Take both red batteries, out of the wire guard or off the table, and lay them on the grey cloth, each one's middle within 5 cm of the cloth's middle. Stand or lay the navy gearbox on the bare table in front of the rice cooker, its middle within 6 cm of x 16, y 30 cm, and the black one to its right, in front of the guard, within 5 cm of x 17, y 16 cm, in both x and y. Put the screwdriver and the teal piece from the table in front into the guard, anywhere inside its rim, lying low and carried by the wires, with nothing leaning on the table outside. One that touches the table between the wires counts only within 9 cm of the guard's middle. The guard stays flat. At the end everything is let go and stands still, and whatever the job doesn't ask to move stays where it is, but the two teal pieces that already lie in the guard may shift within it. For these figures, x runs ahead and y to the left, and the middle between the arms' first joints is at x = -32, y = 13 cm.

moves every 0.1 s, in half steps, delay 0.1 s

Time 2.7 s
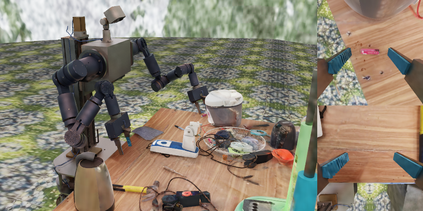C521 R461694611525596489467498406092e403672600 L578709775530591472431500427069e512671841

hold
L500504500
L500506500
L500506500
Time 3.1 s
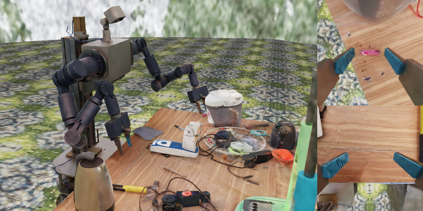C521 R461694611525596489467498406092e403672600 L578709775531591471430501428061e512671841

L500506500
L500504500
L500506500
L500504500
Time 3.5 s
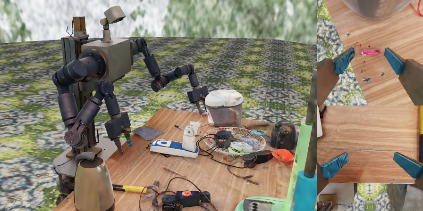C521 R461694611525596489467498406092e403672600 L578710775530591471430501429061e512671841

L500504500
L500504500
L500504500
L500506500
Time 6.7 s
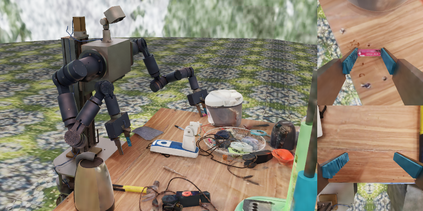C521 R461694611525596489467498406092e403672600 L578715774531591471430501429046e510672842

L500500500500500500460
L498488501
L497476499
L483462487
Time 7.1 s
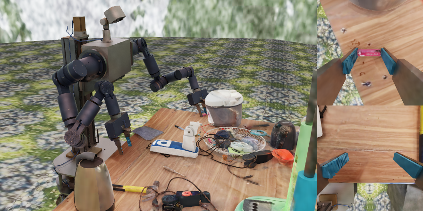C521 R461694611525596489467498406092e403672600 L578714775530591472430501429046e510672841

L467450478
L457444469
L451442465
L448444463
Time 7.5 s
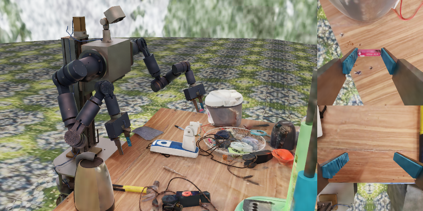C521 R461694611525596489467498406092e403672600 L570703770530591472430501429046e512671836

L448442462
L448442462
L448442463
L459454470
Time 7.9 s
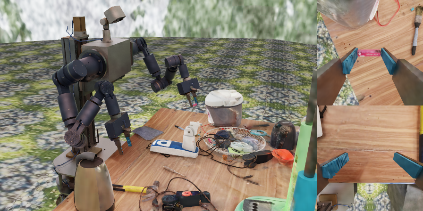C521 R461694611525596489467498406092e403672600 L558690762530591472430501429046e514669827

L471466479
L486482490
L497496497e507494502
Le506496506
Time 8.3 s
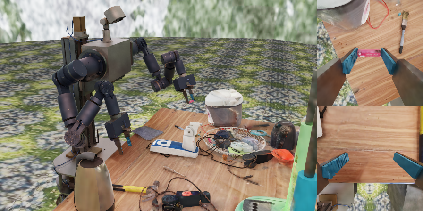C521 R461694611525596489467498406092e403672600 L553684758530591472430501429046e515667820

hold
hold
hold
L493506492503506501490e497502497
L471526472505518502490e488508483
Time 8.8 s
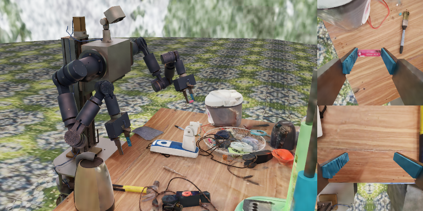C521 R461694611525596489467498406092e403672600 L553685758530591472429502429046e515667820

L442548447508532505490e471518468
L415564424512546509490e459522453
L393570409512556509490e449522442
L373570403511562507490e441522436
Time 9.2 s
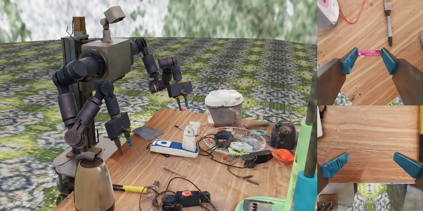C521 R461694611525596489467498406092e403672600 L539695745518594472412503453046e509670812

L358562403508568505490e436518434
L353550405506568504490e434512435
L357538412503564503490e434504437
L370524424499560503490e440500445
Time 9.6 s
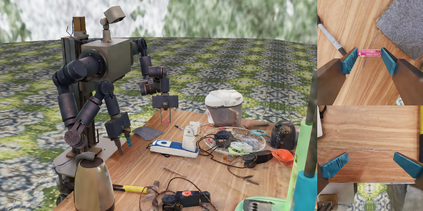C521 R461694611525596489467498406092e403672600 L508708724501596473400502504046e496674799

L391514440498550501490e448498455
L418506455497536499490e460496466
L452500473497520499490e478496480
L483500489500506500490e493498492
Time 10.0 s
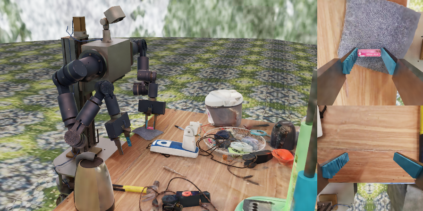C521 R461694611525596489467498406092e403672600 L487711712492596473407502537046e486673790

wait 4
L500502500
L498504501
L498504501
hold
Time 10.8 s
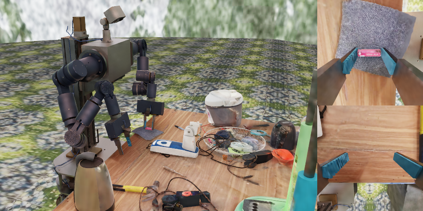C521 R461694611525596489467498406092e403672600 L486711711491596473408502538046e485673789

L500504500
L500506500
L500506500e485506501
Le485506499
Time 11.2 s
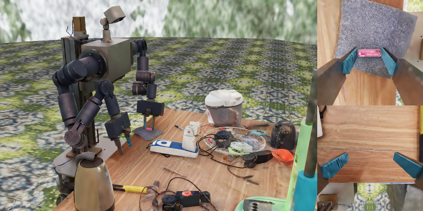C521 R461694611525596489467498406092e403672600 L486712711492596473408503538046e484673789

L500502500
L500504500
L500504500
L500504500
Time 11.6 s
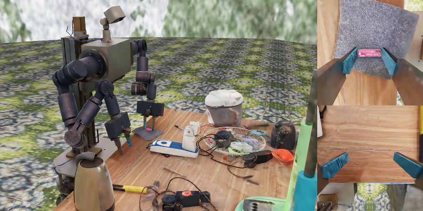C521 R461694611525596489467498406092e403672600 L486713711492596474408503538046e483674789

L500504500
L501506502
L500506500
L500506500
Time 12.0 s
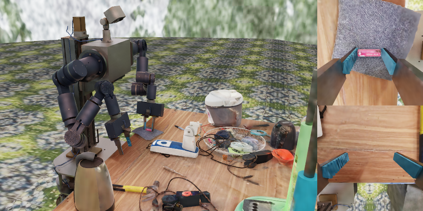C521 R461694611525596489467498406092e403672600 L486713711492596473408502538046e482674790

L500504500e487504500
L500500500
hold
hold
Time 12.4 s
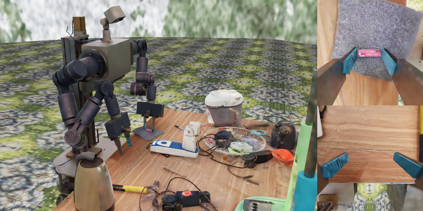C521 R461694611525596489467498406092e403672600 L486714711492596473408503538046e481675790

hold
L500500500500500500516
L500500500500500500516
L500500500500500500510
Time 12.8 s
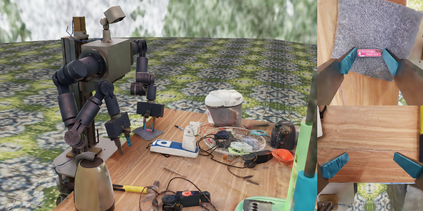C521 R461694611525596489467498406092e403672600 L486714711492596473408503538057e481675790

hold
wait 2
L502490499
L504480499
L523462494
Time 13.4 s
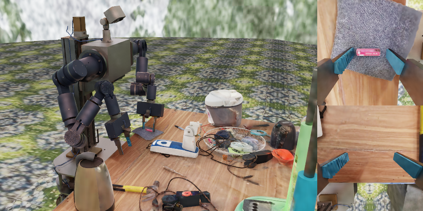C521 R461694611525596489467498406092e403672600 L486713711492596474408502538062e482674789

L543446489
L558440485500500500508
L564438483500500500508
L566434482499500498507e570444481
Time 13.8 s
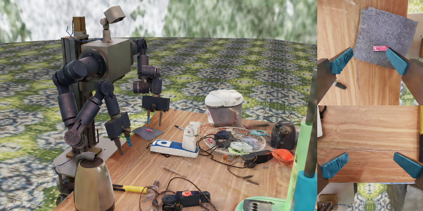C521 R461694611525596489467498406092e403672600 L496702709492596474408502538069e488667783

L569434484499500498505e578438486
L555450486
L539464490
L519480495e531476504
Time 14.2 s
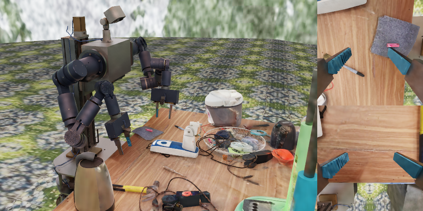C521 R461694611525596489467498406092e403672600 L509690706492596474408503538074e500656780

L504494499e522490507
hold
hold
hold
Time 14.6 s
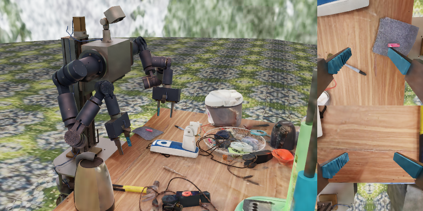C521 R461694611525596489467498406092e403672600 L510688706492596474408503538074e503653780

L505502496500496500500e500500500
L521508488499486498500e502498499
L543514478496474495500e503498501
L564520470495462491500e505498502
L582526468494452489500e507494502
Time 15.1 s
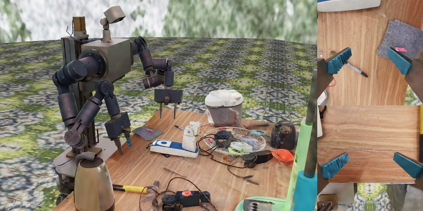C521 R461694611525596489467498406092e403672600 L516691702498596471403505524074e503653780

L600526466491446486500e507494502
L616524466487444481500e506494500
L628520471484442478500e507494502
L632514476481446477500e509492501
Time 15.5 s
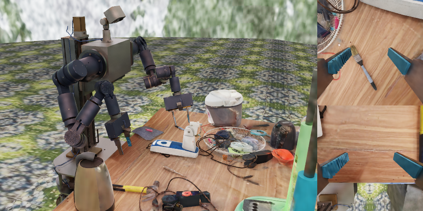C521 R461694611525596489467498406092e403672600 L539697695522592468403516480074e505652781

L631506480478452474500e509492501
L625498482477456472500e509492501
L615494484475464473500e509490501
L601490486476472475500e510494503
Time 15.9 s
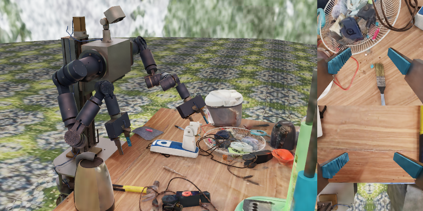C521 R461694611525596489467498406092e403672600 L567698690551579466422526443074e506651781

L585490488477480478500e507494502
L569488485481488482500e507494502
L555492486484492485500e506494500
L540494488485494488500e505496502
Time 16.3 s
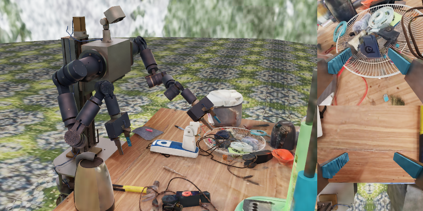C521 R461694611525596489467498406092e403672600 L585696687567564463436526428074e508649781

L524496491490498491500e505498502
L513498495496500495500e503500503
L506498498e500500500
hold
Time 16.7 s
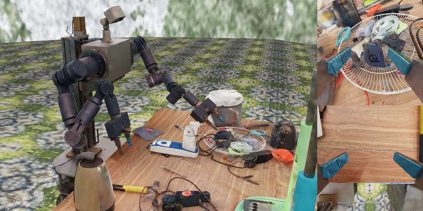C521 R461694611525596489467498406092e403672600 L590695686571558460438525425074e509648782

hold
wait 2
L501504502497498499505
L501510502496496499505
L501516502495494498505
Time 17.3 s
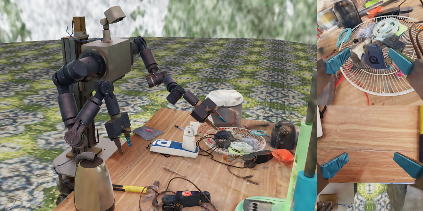C521 R461694611525596489467498406092e403672600 L590695686572557460439524424078e508649781

L503520501494492496500
L500520500497496497500
L500518500
L500514500
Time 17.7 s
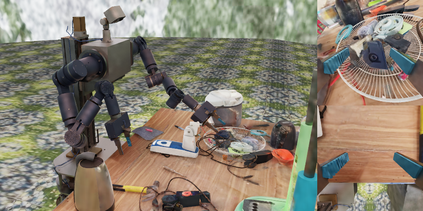C521 R461694611525596489467498406092e403672600 L591699686575554462443522421083e507649781

L500512500
L500514500
L500514500
L500514500
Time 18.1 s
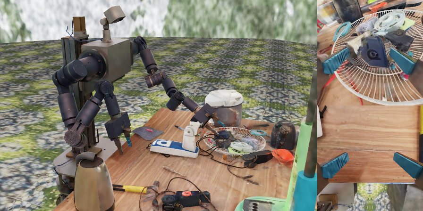C521 R461694611525596489467498406092e403672600 L591703687575554462443522421083e507649780

L500512500
L499512498
L499512498
L499508498
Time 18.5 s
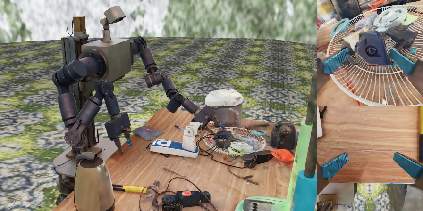C521 R461694611525596489467498406092e403672600 L591706686574555462443522421083e506648779

L500506500
L500504500
L500504500
L500502500499498498460
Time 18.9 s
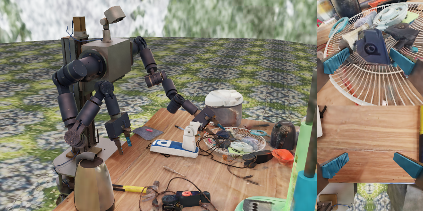C521 R461694611525596489467498406092e403672600 L591708687574555462443522421083e506648778

L500500500499500498460
L499498498500500500478
L500500500500500500486
L500500500500500500486
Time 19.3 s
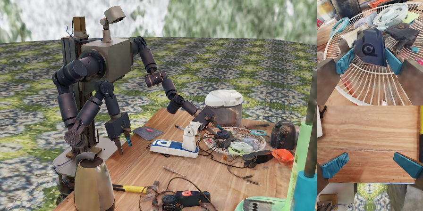C521 R461694611525596489467498406092e403672600 L591707686575554462443522421058e506648778

L501502502500500500486
L493490505
L486482507
L475466524
